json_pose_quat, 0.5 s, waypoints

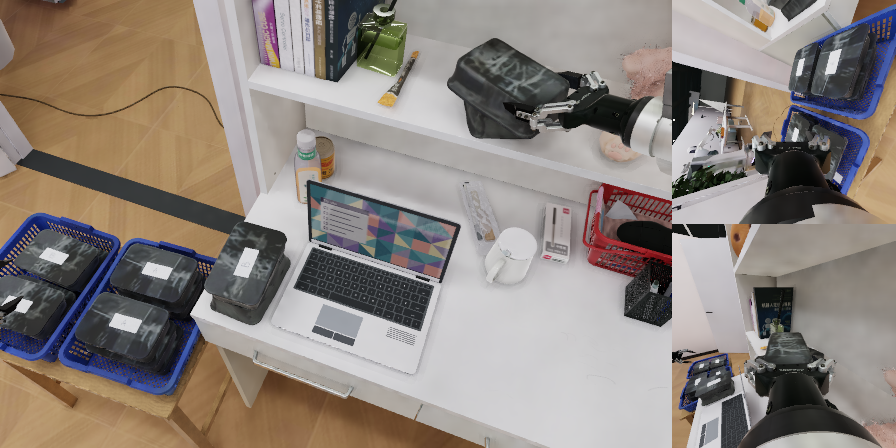R 781 -160 447, 53 78 -32, 83 -56 0, 101. L 402 702 69, 82 4 -57, -55 -20 -81, 81. Camera 87 -55 1003, 55 16 -82, 27 -96 0
{"right": {"position": [0.781, -0.160, 0.447], "rotation": [0.274, -0.719, -0.378, -0.516], "gripper": 0.101}, "left": {"position": [0.402, 0.702, 0.069], "rotation": [0.306, -0.694, 0.552, -0.347], "gripper": 0.081}}

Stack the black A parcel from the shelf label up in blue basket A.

{"right": {"position": [0.624, -0.138, 0.459], "rotation": [0.287, -0.699, -0.394, -0.523], "gripper": 0.060}, "left": {"position": [0.475, 0.582, 0.167], "rotation": [0.194, -0.698, 0.479, -0.496], "gripper": 0.082}}
